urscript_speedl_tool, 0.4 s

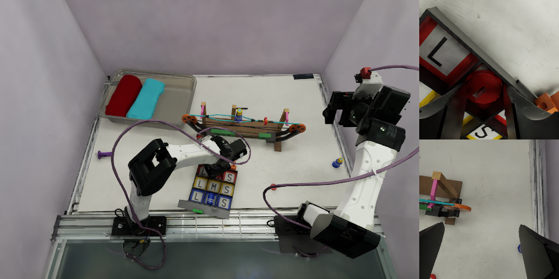R 405 621 464, -1 51 86, 100 1 1, 82. L 10 920 383, -18 93 33, 85 -2 52, 39. Camera 944, -2 86 51, 100 2 0

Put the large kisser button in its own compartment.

speedl(in_tool([0.000, 0.000, 0.000, 0.00, 0.00, 0.00]), a=5) # right
rq_move(0) # right
speedl(in_tool([0.027, -0.016, -0.066, 0.06, 0.00, 0.02]), a=5) # left
rq_move(166) # left
